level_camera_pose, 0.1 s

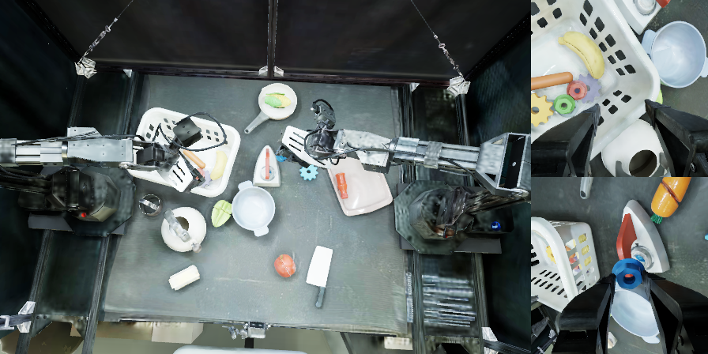R 53 832 284, -49 85 19, 80 53 -28, 26. L -169 815 228, 47 88 7, 63 -28 -72, 44. Camera 962, 0 97 26, 100 0 0
R513708321451585519580553472026 L458704307547588507563472428044

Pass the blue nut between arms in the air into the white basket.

R511706317442579520576561477009 L461701304557582506551470419045
